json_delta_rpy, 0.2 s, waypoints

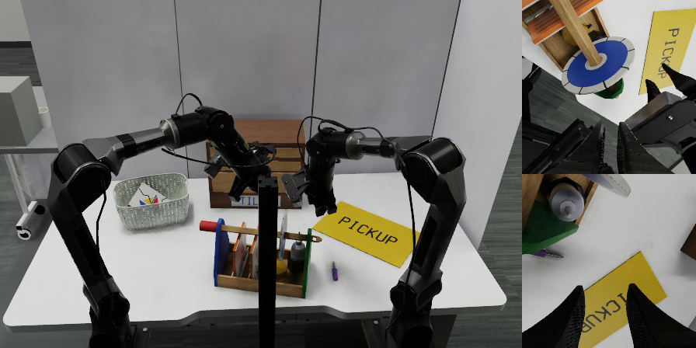R 279 -145 177, 28 -2 -96, 91 31 26, 32. L 193 -17 283, 16 -50 -85, 71 -54 45, 9. Camera -657 28 870, 84 -3 -54, -4 -100 0

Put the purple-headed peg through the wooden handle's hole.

{"right": {"position": {"x": -6.0, "y": -10.1, "z": -6.9}, "rotation": {"roll": 2.8, "pitch": 1.5, "yaw": -6.7}, "grip": 0.33}, "left": {"position": {"x": -10.6, "y": -27.5, "z": 11.1}, "rotation": {"roll": -2.6, "pitch": -3.9, "yaw": -4.3}}}
